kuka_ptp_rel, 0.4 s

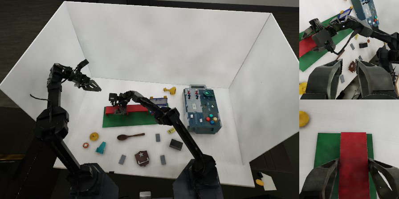R joints 36 61 -43 37 52 -73, 458 191 62, 1 63 -78, 100 2 2, 56. L joints 14 13 -10 -45 101 39, 403 232 355, -5 -72 -69, -46 -59 66, 24. Camera -167 -8 1059, 57 -4 -82, -6 -100 1

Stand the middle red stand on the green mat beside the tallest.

R: PTP_REL {A1 -0.12, A2 0.90, A3 -0.30, A4 0.64, A5 -0.37, A6 -0.77}
R: GRIP(14.8)
L: GRIP(23.5)
